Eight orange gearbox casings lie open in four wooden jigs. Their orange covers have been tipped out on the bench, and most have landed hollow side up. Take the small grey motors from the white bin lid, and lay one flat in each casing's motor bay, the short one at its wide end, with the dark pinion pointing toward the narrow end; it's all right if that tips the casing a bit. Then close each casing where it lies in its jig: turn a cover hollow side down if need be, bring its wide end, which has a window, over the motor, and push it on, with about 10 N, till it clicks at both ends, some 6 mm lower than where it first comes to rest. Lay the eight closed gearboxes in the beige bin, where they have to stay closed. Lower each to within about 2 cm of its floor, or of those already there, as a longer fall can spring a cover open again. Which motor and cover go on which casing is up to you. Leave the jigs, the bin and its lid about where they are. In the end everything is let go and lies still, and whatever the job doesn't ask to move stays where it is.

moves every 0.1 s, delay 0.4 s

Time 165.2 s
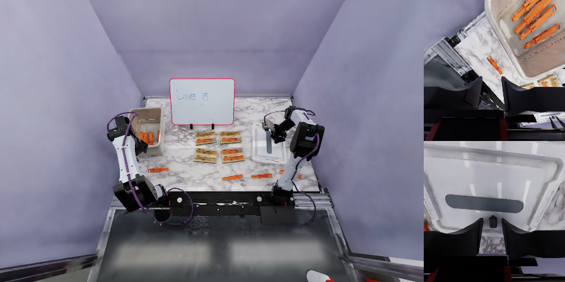C560 R599733387462593499502502600048 L406700338470595511546504589050

L487541522514479511500
L488529525515487510500
L489522526514492508500
L490512525513495507500
L491506522512496506500
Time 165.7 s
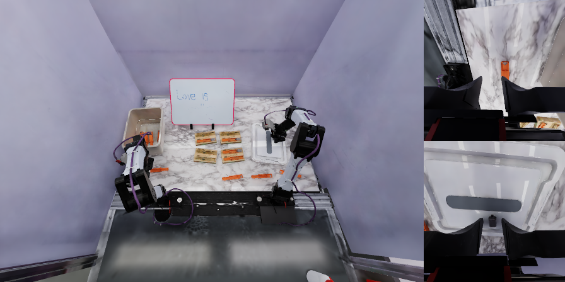C560 R598731388461592501503501600048 L409727326464592486501515599051

L491503520511496506500
L492503519510496505500
L492502519510497505500
L493502519510497505500
L493502518510497505500
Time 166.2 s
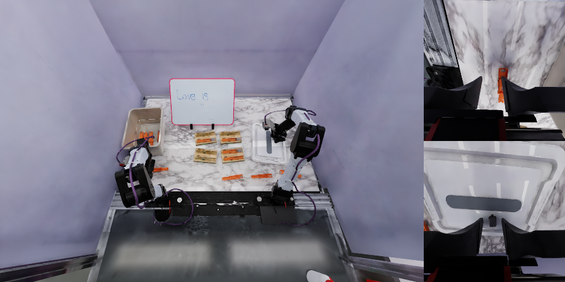C560 R599731388461592501503501600048 L408734328462591486494512599051

L493502518510497504500
L494502517510497504500
L494502517510497504500
L494502517510497503500
L494502517510497503500
